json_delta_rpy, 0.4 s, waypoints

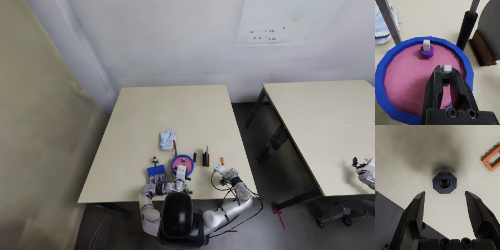R 253 -273 45, 6 10 -99, 72 -70 -2, 50. L 326 -13 117, 90 -23 -38, -26 -96 -4, 11. Camera -65 -41 1072, 62 1 -79, 0 -100 -2

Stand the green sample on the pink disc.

{"right": {"position": {"x": 0.5, "y": 0.0, "z": -0.7}, "rotation": {"roll": 0.0, "pitch": 0.4, "yaw": -0.1}}, "left": {"position": {"x": -0.3, "y": -1.9, "z": 1.6}, "rotation": {"roll": -0.4, "pitch": -0.6, "yaw": -0.1}, "grip": 0.00}}
